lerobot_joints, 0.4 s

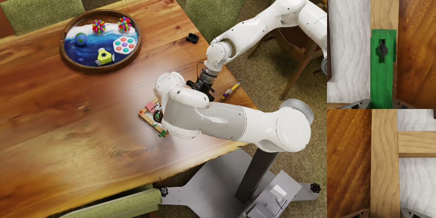R joints -7 -64 -24 -90 58 29 26, 381 92 19, -2 50 -87, 100 3 0, 20. L joints -31 -48 64 -104 -50 29 -38, 377 256 44, 0 0 -100, -100 -3 0, 13. Camera -33 693 1204, 36 -36 -86, -71 -70 0
{"right_j1.pos": -6.6, "right_j2.pos": -64.5, "right_j3.pos": -23.7, "right_j4.pos": -89.9, "right_j5.pos": 58.1, "right_j6.pos": 28.8, "right_j7.pos": 25.6, "right_grip.pos": 24, "left_j1.pos": -31.0, "left_j2.pos": -47.7, "left_j3.pos": 64.0, "left_j4.pos": -103.6, "left_j5.pos": -49.6, "left_j6.pos": 29.2, "left_j7.pos": -37.5, "left_grip.pos": 17}

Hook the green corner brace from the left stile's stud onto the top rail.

{"right_j1.pos": -6.6, "right_j2.pos": -64.5, "right_j3.pos": -23.7, "right_j4.pos": -89.9, "right_j5.pos": 58.1, "right_j6.pos": 28.8, "right_j7.pos": 25.6, "right_grip.pos": 0, "left_j1.pos": -30.0, "left_j2.pos": -48.0, "left_j3.pos": 63.8, "left_j4.pos": -103.2, "left_j5.pos": -49.7, "left_j6.pos": 29.2, "left_j7.pos": -37.2, "left_grip.pos": 0}
